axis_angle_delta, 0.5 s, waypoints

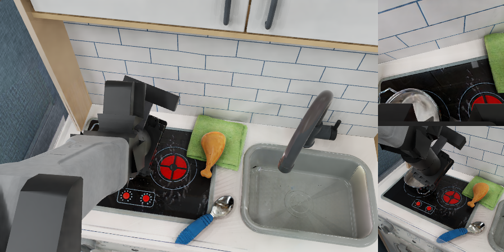R 402 41 84, 60 4 -80, -18 -97 -18, 24. Camera 95 -108 679, 55 8 -83, 15 -99 0

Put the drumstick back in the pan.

position: -0.3 -6.0 4.1; rotation: -0.83 -0.53 0.15 10.0; gripper: 3.0
